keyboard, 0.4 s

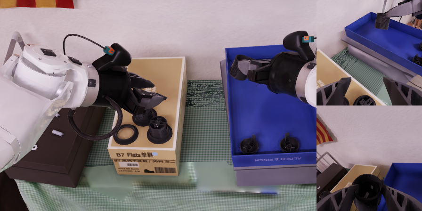R 72 736 670, -63 35 69, 75 48 44, 36. L -108 726 610, 67 65 36, 54 -10 -84, 51. Camera 957, -11 78 62, 99 14 0

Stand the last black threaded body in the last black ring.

R> a3 r21 s38 k6 e3 j14 x11 L> d30 r7 s24 i7 e4 l14
